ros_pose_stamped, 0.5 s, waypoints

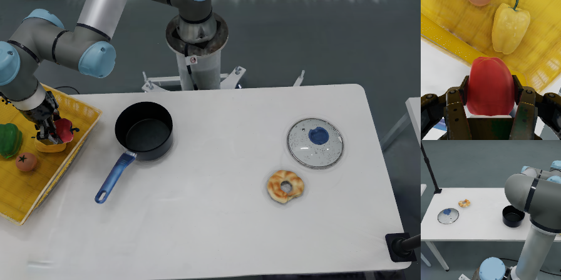R 629 -72 149, 0 0 -100, -80 -60 0, 59. Camera 827 523 1000, -39 -22 -89, -48 88 -1
pose: {position: {x: 0.6286, y: -0.0716, z: 0.1486}, orientation: {x: -0.894, y: 0.448, z: 0.002, w: 0.000}}
gripper: {position: 0.0586}

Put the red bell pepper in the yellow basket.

pose: {position: {x: 0.6083, y: -0.2434, z: 0.1370}, orientation: {x: -0.824, y: 0.566, z: 0.003, w: 0.001}}
gripper: {position: 0.0439}
